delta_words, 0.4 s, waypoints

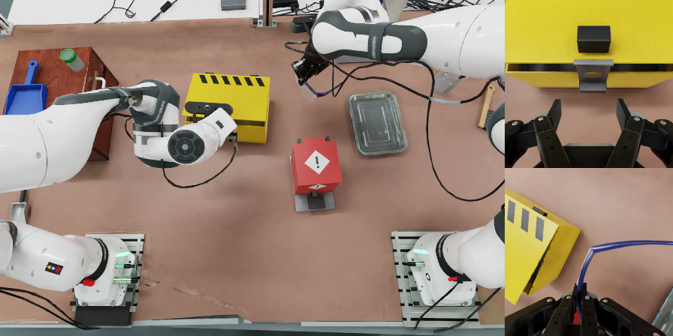R 123 832 575, -25 96 -10, 90 27 35, 8. L -145 851 406, 4 86 51, 100 1 -9, 66. Camera 1038, -4 95 32, 100 5 0

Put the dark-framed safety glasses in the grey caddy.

R right 0 close 8 L right 5 down 19 near 1 tipaway 1 cw 1 tipright 1 close 1
